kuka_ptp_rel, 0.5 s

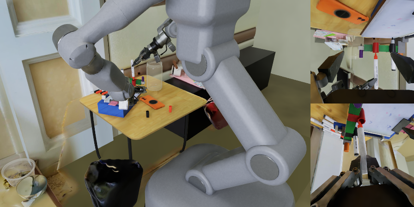R joints -23 38 -45 109 -125 26 -13, 467 -24 231, 53 53 -66, -75 65 -8, 13. L joints 31 -37 63 -93 140 17 7, 369 48 138, 54 -73 -42, 80 60 0, 88. Camera -568 827 713, 62 -62 -48, -70 -71 0

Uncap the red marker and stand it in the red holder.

R: PTP_REL {A1 -0.27, A2 0.17, A3 -0.11, A4 -0.44, A5 -0.34, A6 -0.36, A7 0.19}
R: GRIP(0.0)
L: GRIP(87.9)
